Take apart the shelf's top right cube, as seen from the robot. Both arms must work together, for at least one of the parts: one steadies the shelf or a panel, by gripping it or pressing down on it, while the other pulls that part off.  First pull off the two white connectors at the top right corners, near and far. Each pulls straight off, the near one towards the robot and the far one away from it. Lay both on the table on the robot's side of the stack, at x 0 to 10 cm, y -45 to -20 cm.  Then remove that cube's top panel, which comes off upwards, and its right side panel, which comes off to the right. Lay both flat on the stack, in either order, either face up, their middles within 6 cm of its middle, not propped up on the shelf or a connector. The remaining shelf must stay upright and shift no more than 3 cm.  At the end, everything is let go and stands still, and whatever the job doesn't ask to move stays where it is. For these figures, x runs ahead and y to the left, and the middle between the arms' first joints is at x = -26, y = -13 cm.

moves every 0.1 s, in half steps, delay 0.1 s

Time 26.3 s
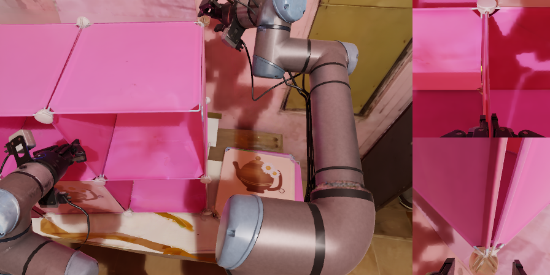C558 R502615433446554564429429500066 L409650346499557582400499500006

R489506509
R491506509
R491506507
R493506507
R493506507
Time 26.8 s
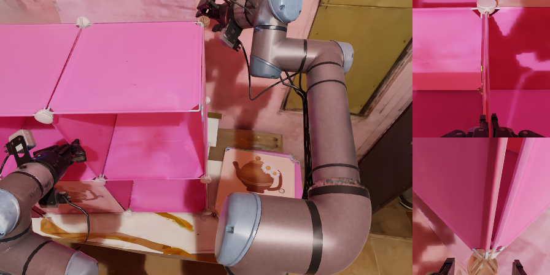C558 R501616435446554564429429500066 L409650346499557582400499500006

R493504505
R493504505
R493504505
R493504505
R493504505
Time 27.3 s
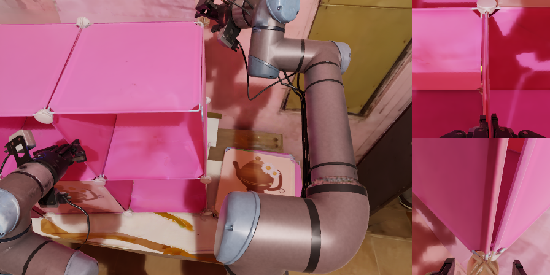C558 R500616436446554564429429500066 L409650346499557582400499500006

R493504505
R493504505
R493504505
R493504505
R495502503
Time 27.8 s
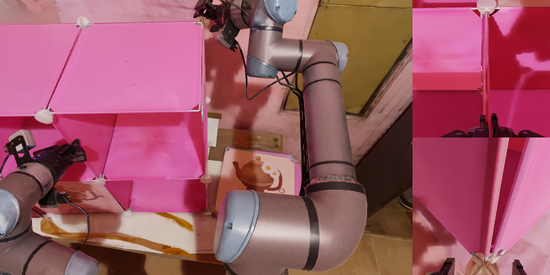C558 R499617436446554564429429500066 L409650346499557582400499500006

R498502502
hold
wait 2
R500502500500500500460
R502502500500500500460
R502502500500500500460
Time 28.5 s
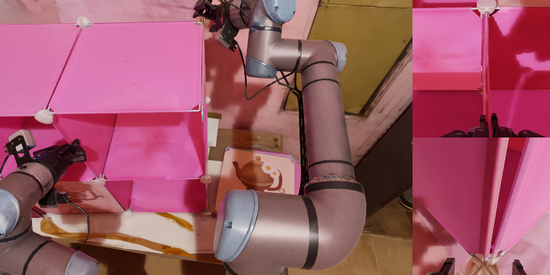C558 R499617437446554564429429500066 L409650346499557582400499500006

hold
R502502500500500500460
R500500500500500500463
R501500510500500500463
R499500522500500500463
